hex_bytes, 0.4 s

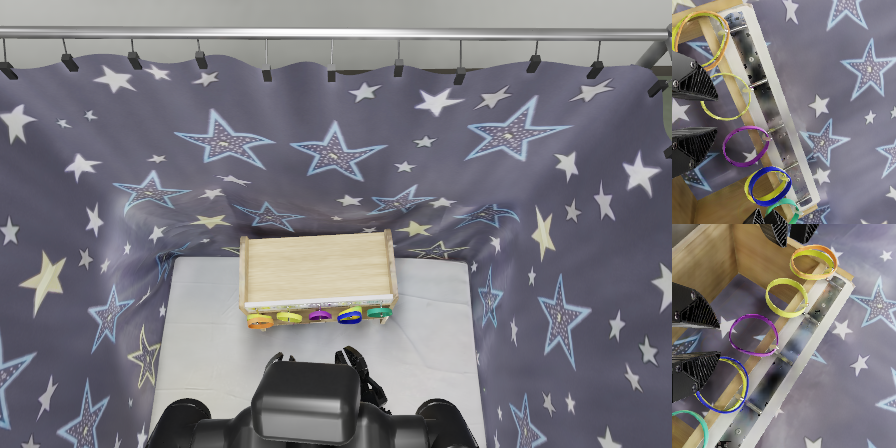R 20 1213 129, -44 0 90, 75 -56 36, 21. L -131 1217 113, 33 -25 91, 89 41 -21, 24. Camera 1498, 0 93 37, 100 0 0

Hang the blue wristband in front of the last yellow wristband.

7FD7BF7A3805804801C65800800800800800800C60
